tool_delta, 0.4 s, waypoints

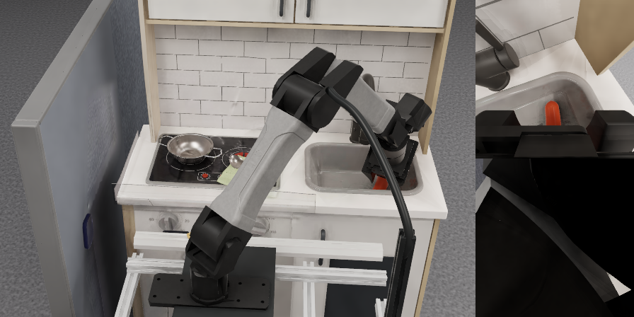R 319 893 1214, 17 76 62, 91 12 -40, 41. Camera 914, 0 56 83, 100 0 0

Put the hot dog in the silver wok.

R500501499500500500488
